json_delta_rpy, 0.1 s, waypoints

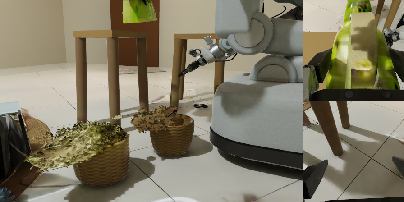R 302 -216 227, 81 10 -58, 13 -99 1, 101. L 414 38 559, 0 -86 -52, -100 -1 2, 79. Camera -152 1068 401, 43 -88 -23, -90 -44 0

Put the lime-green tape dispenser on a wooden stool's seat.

{"left": {"position": {"x": 105.3, "y": 8.3, "z": 3.6}, "rotation": {"roll": 3.4, "pitch": -1.1, "yaw": 5.2}, "grip": 0.37}}
